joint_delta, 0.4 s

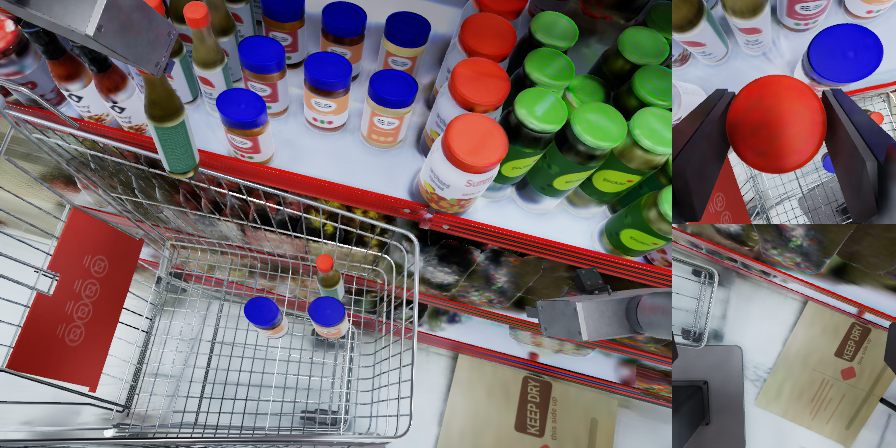R joints 127 -59 -89 -119 42 135 20, 372 -419 -58, 29 0 -96, -1 -100 0, 80. L joints -44 87 39 -71 -137 53 -16, 632 88 207, 38 -28 -88, -56 -83 2, 31. Camera 255 -39 562, 42 -11 -90, -13 -99 6

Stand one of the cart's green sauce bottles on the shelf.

R500498498499499501502500 L536524491582494532537489
